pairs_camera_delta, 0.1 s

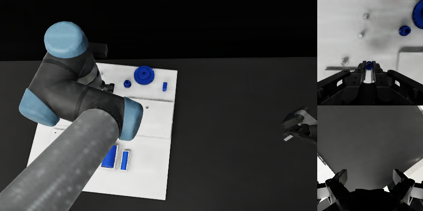R 271 82 545, 2 34 94, 77 59 -24, 85. L -177 -24 851, 0 36 93, 99 10 -4, 12. Camera 848, 0 -36 -93

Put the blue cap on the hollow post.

R: position x=+0 y=+0 z=+0 | L: position x=-41 y=-1 z=+5 rotation rx=+0.1 ry=+0.0 rz=+0.0 grip=-12
